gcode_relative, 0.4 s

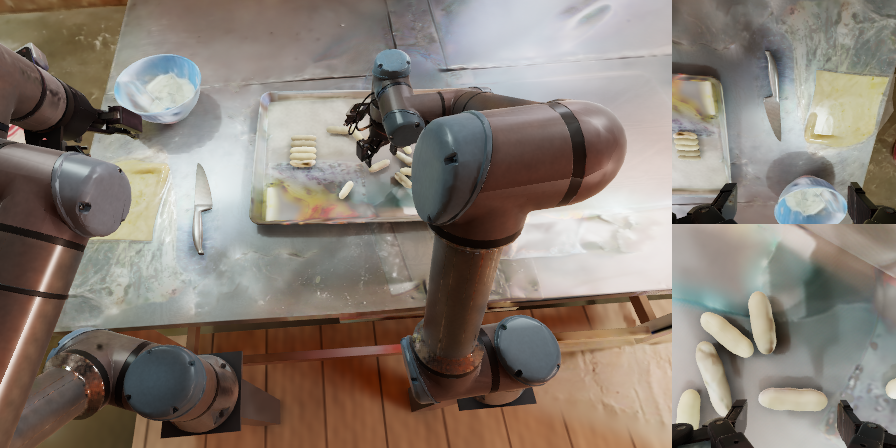R 549 -142 47, 0 0 -100, -42 91 0, 74. L 373 371 405, 46 2 -89, 1 100 3, 87. Camera -108 19 927, 47 -3 -88, -8 -100 -1

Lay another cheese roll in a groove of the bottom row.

T1 G91 G1 X-0.5 Y0.1 Z-12.8 A0.0 B-0.2 C-0.4 S74.8
T2 G91 G1 X0.0 Y0.0 Z0.0 A0.0 B0.0 C0.0 S87.5
